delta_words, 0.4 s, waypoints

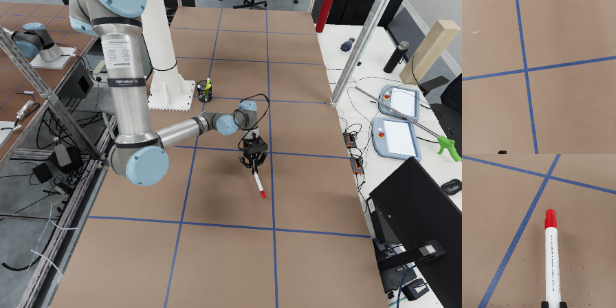R 119 954 570, 15 85 -50, -96 0 -28, 15. L 164 720 1865, 10 99 3, -22 5 -97, 88. Camera 1010, 1 82 57, 100 -1 0

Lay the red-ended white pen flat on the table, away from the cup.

R down 11 near 1 tipaway 0 close 14
